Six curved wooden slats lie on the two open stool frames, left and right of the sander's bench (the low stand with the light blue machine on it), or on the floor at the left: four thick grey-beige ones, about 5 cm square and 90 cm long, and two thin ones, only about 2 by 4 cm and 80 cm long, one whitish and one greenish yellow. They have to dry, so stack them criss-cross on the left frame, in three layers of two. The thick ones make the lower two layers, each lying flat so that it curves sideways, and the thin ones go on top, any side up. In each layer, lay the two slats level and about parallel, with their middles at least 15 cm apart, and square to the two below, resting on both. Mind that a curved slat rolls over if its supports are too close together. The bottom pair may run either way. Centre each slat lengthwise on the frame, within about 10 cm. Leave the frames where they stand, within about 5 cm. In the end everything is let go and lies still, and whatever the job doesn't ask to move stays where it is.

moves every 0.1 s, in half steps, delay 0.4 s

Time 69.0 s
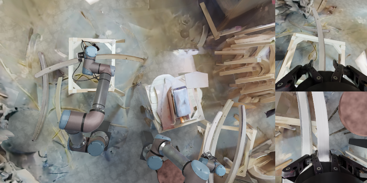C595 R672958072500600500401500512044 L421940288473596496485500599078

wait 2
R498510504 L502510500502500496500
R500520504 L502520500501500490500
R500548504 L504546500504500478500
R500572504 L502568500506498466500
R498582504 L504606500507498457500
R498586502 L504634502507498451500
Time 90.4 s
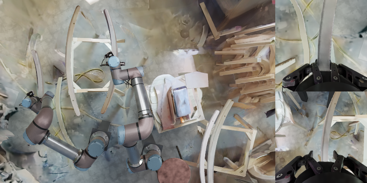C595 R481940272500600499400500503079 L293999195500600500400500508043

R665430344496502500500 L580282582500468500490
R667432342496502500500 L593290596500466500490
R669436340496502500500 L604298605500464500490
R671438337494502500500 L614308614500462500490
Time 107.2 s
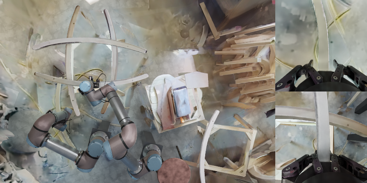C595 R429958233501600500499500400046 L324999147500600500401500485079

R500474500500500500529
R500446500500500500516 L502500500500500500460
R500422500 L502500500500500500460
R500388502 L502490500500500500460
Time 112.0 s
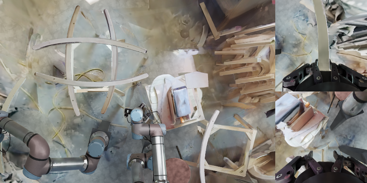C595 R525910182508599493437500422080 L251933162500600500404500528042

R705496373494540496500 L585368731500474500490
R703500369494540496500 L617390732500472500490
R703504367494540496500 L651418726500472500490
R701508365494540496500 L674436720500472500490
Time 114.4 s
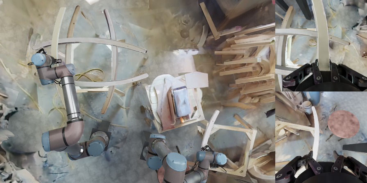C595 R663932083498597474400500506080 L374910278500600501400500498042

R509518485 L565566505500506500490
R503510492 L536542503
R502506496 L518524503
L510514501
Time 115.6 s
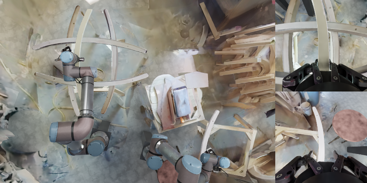C595 R672943071497596473401500511080 L406929282500600502400500507042

L498496500
hold
hold
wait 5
R500510502504500500500 L500512500
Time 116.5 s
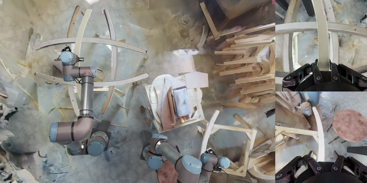C595 R672943071497596473401500511080 L405929282500600502400500507042

R502520502510500499500 L500522500
R502548506522502498500 L500550500
R502574506532502498500 L500578498
R503608510542502495500 L500590498
R505634510548502495500 L500594498
R503638508540502495500 L500582496
R502636506530502496500 L500570496
R500614504518502497500 L500550496
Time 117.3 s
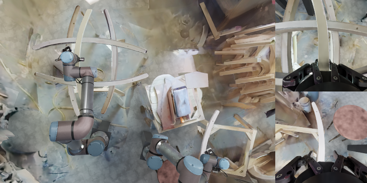C595 R672947072498598480401500511080 L405933282500600502400500507042

R500596502510502499500 L500534496
R498576500 L500522498498502500514
R498562500 L500516498498502500507
R500542500 L500510498498502500507
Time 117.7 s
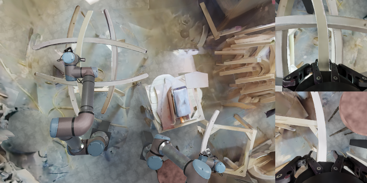C595 R672963073499600497401500512080 L405942282500600502400500507042

R500528500 L500506498500500500507
R502514498500500500460 L500500498500500500532
R502506498500500500460 L500496500500500500524
R502502498500500500460 L500486498500500500539
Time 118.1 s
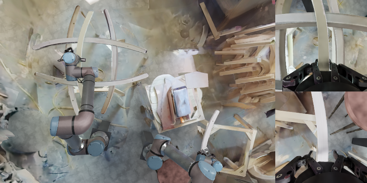C595 R672973074500600500401500513080 L405945282500600502400500507042

L500474500500500500539
R500500498500500500460 L500446500500500500527
R500500498500500500460 L500418502500500500513
R498486500500500500460 L500384504
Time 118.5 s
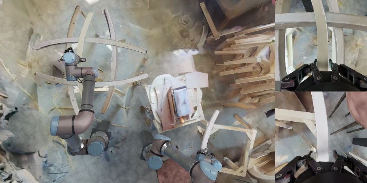C595 R672975074500600500401499513074 L405946282500600502400500508055

R498472498500500500460 L500358502
R498436498500500500460 L500352502
R500400500 L500354502
R497356510 L500380502
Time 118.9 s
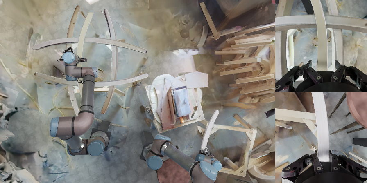C595 R673975074500600500401500513044 L405942282500600501400500508088

R496320522 L500402500
R491316541 L500434500
R488322557 L500456500
R486358559 L500472502
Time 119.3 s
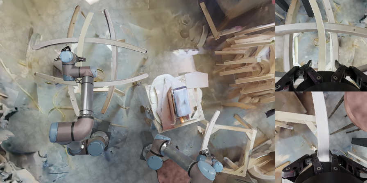C595 R672969073499600500401499513044 L405926282500600501400500508087

R486390555 L500482502
R489428539 L500488502
R492456525 L500490502
R497476514 L500494500
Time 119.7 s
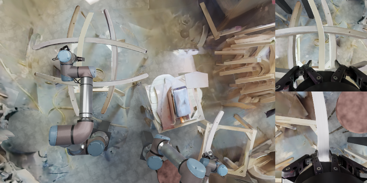C595 R672949077499600500401499513044 L405917282500600501400500508087

R499486508
R500494504
hold
hold
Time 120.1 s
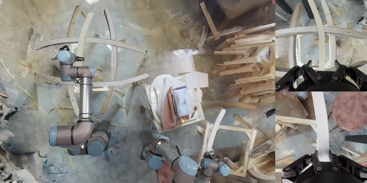C595 R670938083499600500401499513044 L405916282500600501400500508087

R502504498
R502504496
R502504496
R500504498
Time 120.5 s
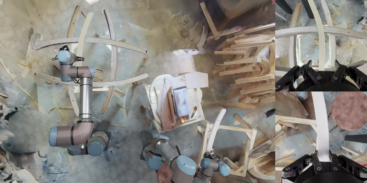C595 R670937084500600500401500513044 L405915282500600501400500508087

hold
hold
hold
hold
R496488504 L493498488
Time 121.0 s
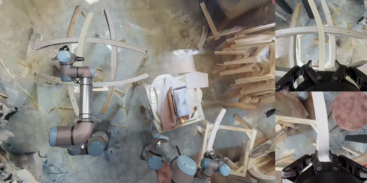C595 R670937083500600500401500513044 L405915282500600501400500508087

R495474508 L486494477
R484448531500496500490 L466486446
R476422552 L448474418
R456398587500490498490 L425466377
R436382617500486498490 L407460346
R414378643500484500490 L391458321
R397380660500482500490 L382458306
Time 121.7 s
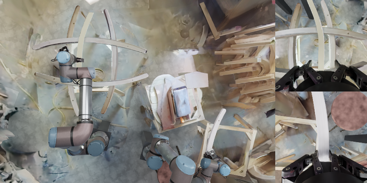C595 R669935084499600500401499512044 L404915279500600501400500507087

R380392671500482500490 L377462296
R368400676500480500490 L375466290
R356416679500480500490 L373470289
R348428679500480500490 L372474287498500500500
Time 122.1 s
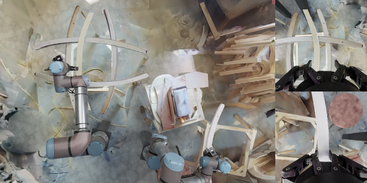C595 R663922097500600500400500507044 L393911262500600501400500507087

R340442678500482500490 L374478286
R334452676500482500490 L374484286
R330464673500484500490 L386488306
R324474669500484500490 L397492323
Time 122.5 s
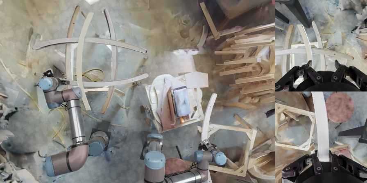C595 R648909118500600500400500499044 L377907237500600501400500507087

R319484665500486500490 L420496361
R317492663500488500490 L438498392
R313502660500488500490 L461498431
R311508658500490500490 L477498458
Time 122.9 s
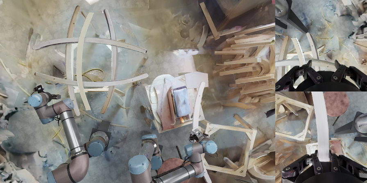C595 R629903140500600500400500492044 L362905212500600500400500507087

R309516654500490500490 L488498479
R309518654500492500490 L495498488
R306524652500494500490 L498498494
R306528650
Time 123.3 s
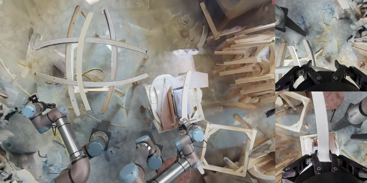C595 R608902160500600500401500486044 L354905198500600500400500507087

R304532648
R304534646
R302538645
R302540643
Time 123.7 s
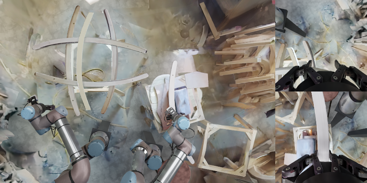C595 R585904178500600500401500483044 L353905196500600500400500507087

R300542641
R300544641
R300544641502502500490
R300544641502504500490
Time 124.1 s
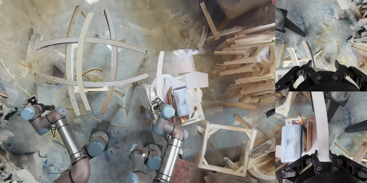C595 R565908194500600500402500482044 L353905196500600500400500507087

R300544641500508500490
R300544641500508500490
R300544641500510500490
R299544639500512500490
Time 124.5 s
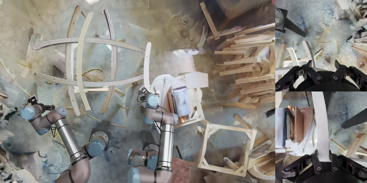C595 R539914214500600500402500482044 L353905196500600500400500507087

R299544639500512500490
R302542641500514500490
R302540641500516500490
R302538643500516500490
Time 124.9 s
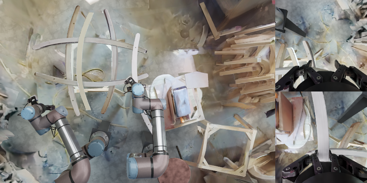C595 R515919231500600500401500486044 L353905196500600500400500507087

R306536642500518500490
R308534642500520500490
R327532629500518500490
R346532617500518500490
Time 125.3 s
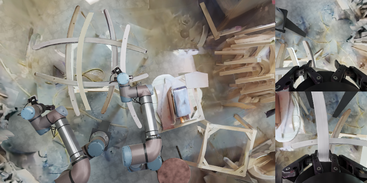C595 R492924248500600500400500491044 L353905196500600500400500507087

R382532589500514500490
R413530566500512500490
R443524540500508500490
R466516523
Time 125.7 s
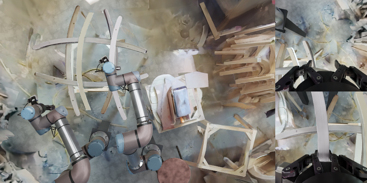C595 R470928266500600500400500499044 L353905196500600500400500507087

R481508511
R488504505
R494500500
R496500498
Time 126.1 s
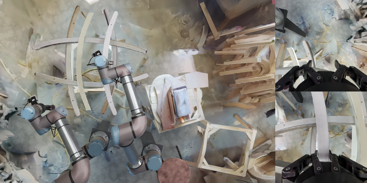C595 R458932275500600500400500504044 L353905196500600500400500507087

hold
hold
hold
hold
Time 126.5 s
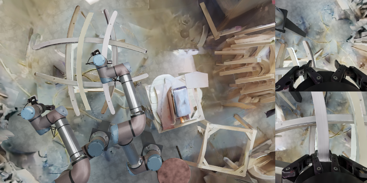C595 R456933276500600500400500505044 L353905196500600500400500507087

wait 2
R500496502
R500494502
R500496502
hold
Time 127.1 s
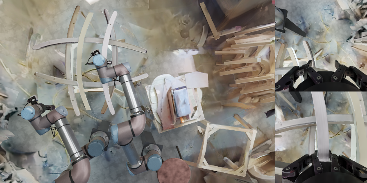C595 R456933276500600500400500505044 L353905196500600500400500507087

hold
hold
hold
R500510502
